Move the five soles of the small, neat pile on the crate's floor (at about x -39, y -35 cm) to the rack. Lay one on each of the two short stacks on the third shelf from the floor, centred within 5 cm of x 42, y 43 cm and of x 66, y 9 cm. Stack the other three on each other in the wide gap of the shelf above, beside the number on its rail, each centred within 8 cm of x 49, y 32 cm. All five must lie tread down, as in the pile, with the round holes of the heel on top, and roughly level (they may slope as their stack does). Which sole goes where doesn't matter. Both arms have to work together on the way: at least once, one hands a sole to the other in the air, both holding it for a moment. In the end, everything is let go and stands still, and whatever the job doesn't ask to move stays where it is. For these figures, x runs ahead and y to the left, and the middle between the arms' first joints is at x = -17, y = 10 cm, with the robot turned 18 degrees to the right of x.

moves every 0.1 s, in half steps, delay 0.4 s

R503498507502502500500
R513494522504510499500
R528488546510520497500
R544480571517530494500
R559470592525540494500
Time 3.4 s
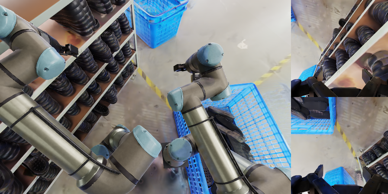C562 R551663378497587550400501491088 L411625369496588548400500492088

R575462606531550494500
R591454612537558495500
R607448613541564496500
R618442606547568495500
R629440596553572496500
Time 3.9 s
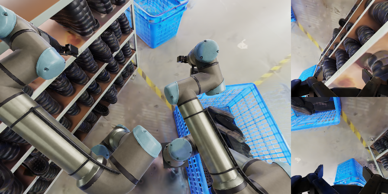C562 R560659392511580559401504513088 L411625369496588548400500492088

R636440579559574497500
R639442557563576499500
R637448532567576498500
R632454509569576496500
R626466484570572494500
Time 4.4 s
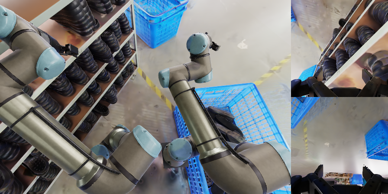C562 R586647416549554568421493561088 L411625369496588548400500492088

R615476462570568494500
R599492444570566492500
R583502431568562492500
R568514423564556489500
R554522419558550488500
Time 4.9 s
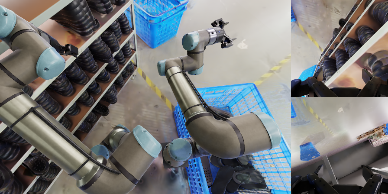C562 R616636420586519547466454582088 L411625369496588548400500492088

R538528423550546487500
R527530429542538488500
R517528440536532489500
R511524453525522492500
R506516473515514496500
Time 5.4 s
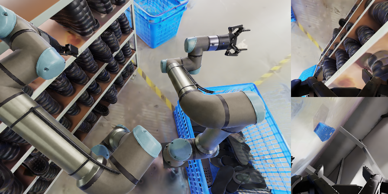C562 R633638403600497507494418557088 L411625369496588548400500492088

R504508488506506499500
hold
hold
hold
hold
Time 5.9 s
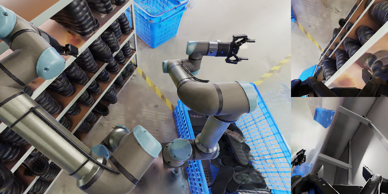C562 R637644392599492486498408538088 L411625369496588547400500492088

R503498492504502499500
R510498473512508498500
R523498443525516496500
R534500408537526493500
R540506381550536489500
R537514356561544487500
R532530335569552482500
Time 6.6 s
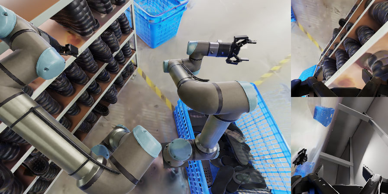C562 R638644389598491482498406533088 L411625369496588547400500492088

R521548319576558479500
R510570311581564473500
R493592315585570470500
R479614325586576466500
R464634347586580466500
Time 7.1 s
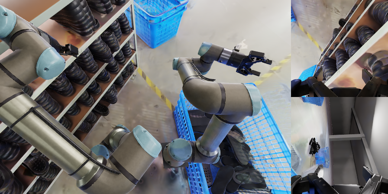C562 R646647358586498448491401490088 L411625369496588547400500492088

R456650372584582464500
R452662402582584464500
R456668431578588463500
R461666462574586466500
R473660490571584468500
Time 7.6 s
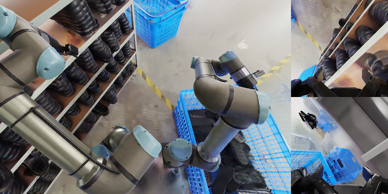C562 R642672318547529417448433447088 L411625369496588547400500492088

R486648512567578471500
R500632528560574474500
R511614538554566478500
R520594541547558481500
R526576540541548484500
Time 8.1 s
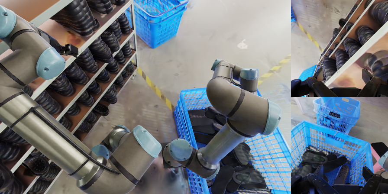C562 R633709307506572431405482473088 L411625369496588547400500492088

R525558534534540489500
R522540528525528492500
R514522516515518494500
R507508507507506497500
hold
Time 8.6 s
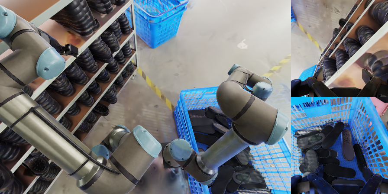C562 R637733315494594465402500518088 L411625369496588547400500492088

hold
hold
hold
R501516496498500502500
R502562484490498503500
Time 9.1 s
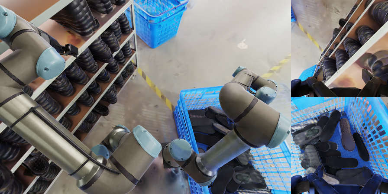C562 R639737318494597475404501527088 L411625369496588547400500492088

R501626464477496503500
R493682436467492505500
R477716406459490506500
R458728375454488507500
R434720343450484509500
R417692322452482509500
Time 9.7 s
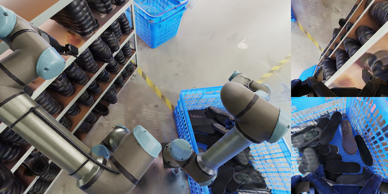C562 R639751314493594467403502526088 L411625369496588547400500492088

R406656312452480509500
R407614319458480508500
R417574338464482509500
R432542371473486508500
R455520419481492505500
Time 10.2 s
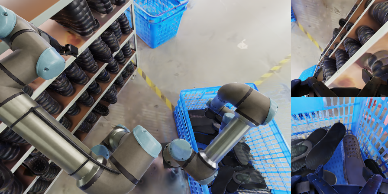C562 R627799281494576435401503514088 L411625369496588547400500492088

R481508465492496501500
R495502491
hold
hold
hold
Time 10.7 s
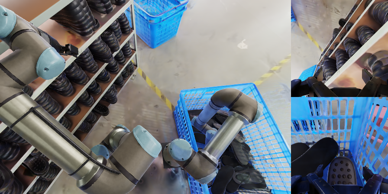C562 R611813251498558419400500502088 L411625369496588547400500492088

hold
R501506490504500503500
R501514480507498505500
R503512482506498503500
R502512484506498503500
R503514482508500503500
R502512484508500503500
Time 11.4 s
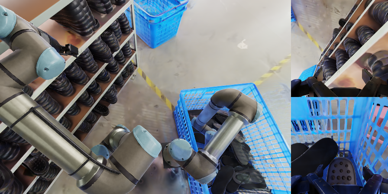C562 R611814250498559419400499502088 L411625369496588548400500492088

R502512484508500503500
R503514482508498503500
R502512484506498503500
R502514486503500505500
R500518484501502508500
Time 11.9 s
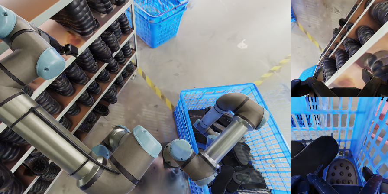C562 R611817246497563423400497501088 L411625369496588548400500492088

R501518482501502510500
R500516486499502508500
R500518486497502508500
R499514490
R497508493
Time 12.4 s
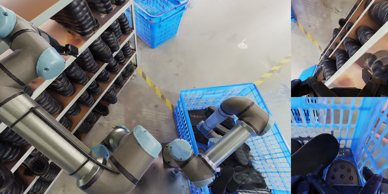C562 R612821242495566425400493501088 L411625369496588548400500492088

R496504497498500502500
R494506497496500501500
R494504497
R496506497495498495500
R498508498495496491500
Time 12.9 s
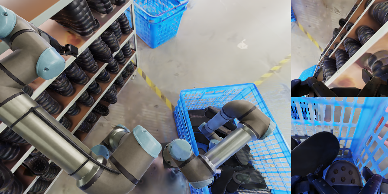C562 R611823240491564424401488502088 L411625369496588548400500492088

R500510498494496487500
R501510496496496485500
R501508496496498487500
R500506498497498490500
hold
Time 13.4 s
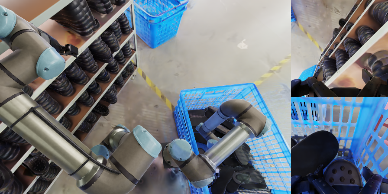C562 R611825239494562422400492501088 L411625369496588548400500492088

hold
R500500498500500500491
R500500498500500500491
R500500498500500500491
R500500500500500500493
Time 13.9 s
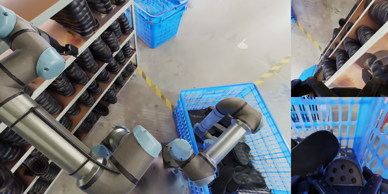C562 R611826239501560420400500499088 L411625369496588548400500492088

R500500500500500500493
R500500500500500500493
R500496502498500500490
R499490504494500499490
R497482508490500499490
R497478510490500499490
R496474512488502498490
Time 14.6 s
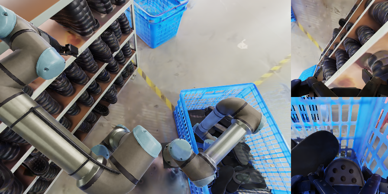C562 R611826239501560420400500499085 L411625369496588548400500492088

R497472510488502498490
R497482508490500499490
R499494504
hold
hold
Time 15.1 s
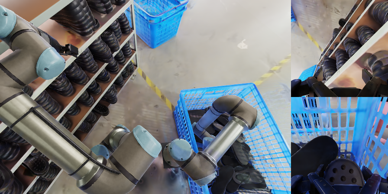C562 R611822241501554416400501500085 L411625369496588548400500492088

R498496500498502502490
R495484503493504505490
R492470511487506508490
R491452519480508511490
R492440527474510514490
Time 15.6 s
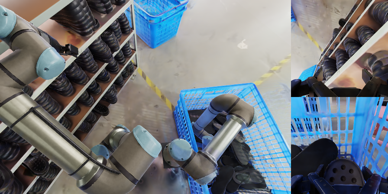C562 R610820242501552414400502499085 L411625369496588548400500492088

R493426535467512515490
R496418542463512515490
R501414551462510513490
R506416555460508510490
R508422558462506509490
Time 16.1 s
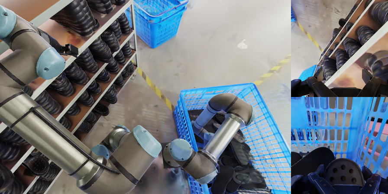C562 R609810245492539408400494506085 L411625369496588548400500492088

R510432554467506505490
R510446544475504504490
R506466529484502502490
R502486512492500501490
R499498504
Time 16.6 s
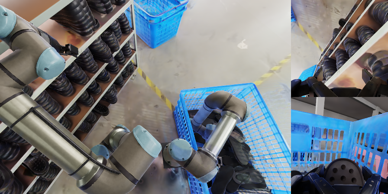C562 R609792257483508402402488516085 L411625369496588548400500492088

hold
hold
hold
R497492508500504502490
R487470530501512504490
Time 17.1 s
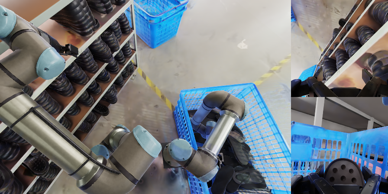C562 R610786261482498402402489518085 L411625369496588548400500492088

R475438561505522507490
R458404593509532509490
R445376615510542514490
R432352632514548516490
R423338638516552516490
R417330639518552515490
R416332633518550513490
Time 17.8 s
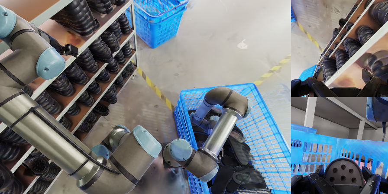C562 R605773273467500406407483533085 L411625369496588548400500492088

R420340620518546513490
R431362599519538511490
R447394575515530508490
R467432546510518503490
R485470520504508503490
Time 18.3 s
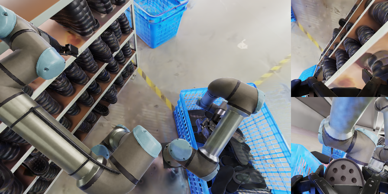C562 R587736305432504427430467563085 L411625369496588548400500492088

R497492504
hold
hold
hold
L504508503
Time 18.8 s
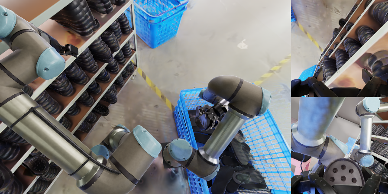C562 R578718317420506440444458571085 L411625369496588548400500492088

L514528512496498499500
L529554524492494501500
L545576537490492503500
L559590541491490505500
L569592540495488505500
L572584535497488506500
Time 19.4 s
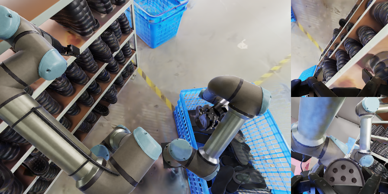C562 R578718317420506440444458571085 L412628370496588546400500491088

L563568525499490504500
L542546516500494502500
L519522507
L504506503
hold
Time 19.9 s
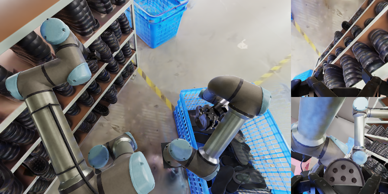C562 R578718317420506440444458571085 L426647378489590541402496483088

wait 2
L506502503
L521508511502500498500
L543518524505500495500
L567530536507500491500
L595538544508502487500
L621546544509502483500
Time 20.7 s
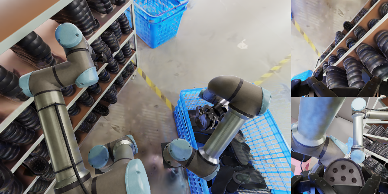C562 R578718317420506440444458571085 L431651380488590541402495481088

L646554542507502479500
L669562531505502477500
L691570518506502475500
L711576497504502470500
L722580472503502468500
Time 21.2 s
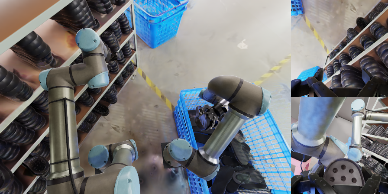C562 R578718317420506440444458571085 L450659389496588547402506482088

L728582445499504467500
L729584416495504467500
L722582391491504466500
L712582365489506466500
L692578346486506470500
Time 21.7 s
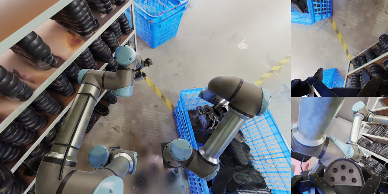C562 R578718317420506440444458571085 L496675389517585550405528484088

L668576333484506471500
L645570327484506473500
L620564330483506477500
L597554338483506481500
L574546357482504483500
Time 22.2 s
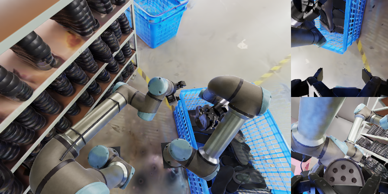C562 R578718317420506440444458571085 L545694361540581542415550484088

L552538380486504486500
L534528408489502490500
L519516442495502495500
L508508475
L503502494
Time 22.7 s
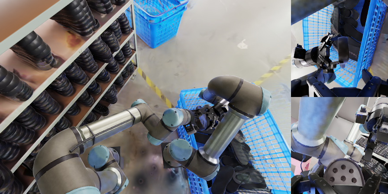C562 R578718317420506440444458571085 L569707324555578529424562480088

hold
hold
hold
L515520506
L540560518
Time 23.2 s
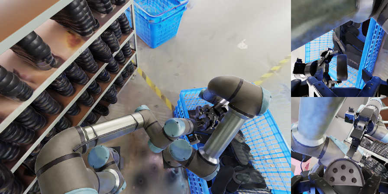C562 R578718317420506440444458571085 L572710315558577526426563478088

L549576523
L530550515
L510514503
hold
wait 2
L500498500500500500460
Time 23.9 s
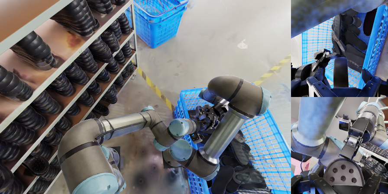C562 R578718317420506440444458571085 L579720318558577526426563478088

L500498500500500500460
L500498500500500500460
L500498500500500500460
L500500500500500500464
L500500500500500500475
L500500500500500500484
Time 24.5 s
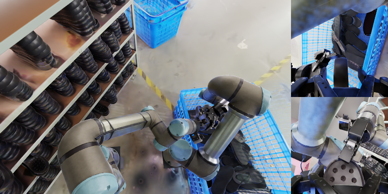C562 R578718317420506440444458571085 L579720318558577526426563478066

L500502500500500500493
L500502500500500500493
L500502500500500500493
hold
hold
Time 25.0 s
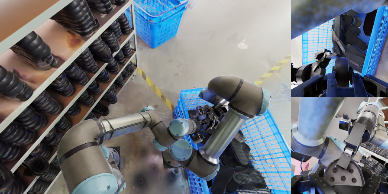C562 R578718317420506440444458571085 L579720318558577526426563478030

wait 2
R500500500500500500514
R500498500
R500500500
hold
R500496498
R500494498
R505484497
R509480495
